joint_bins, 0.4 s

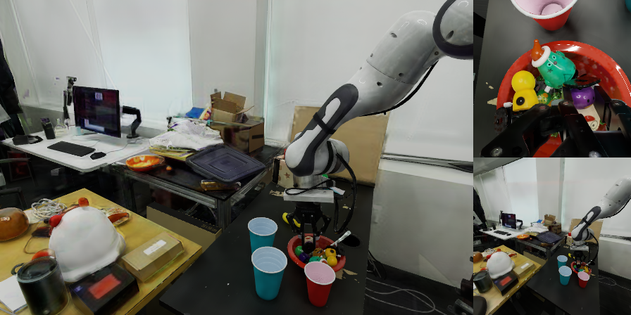R joints -3 57 -2 -95 17 134 43, 559 0 90, -29 22 -93, 86 48 -16, 29. Camera 233 590 618, 70 -62 -36, -66 -75 1

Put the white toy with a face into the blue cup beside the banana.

152 102 116 112 122 147 145 0
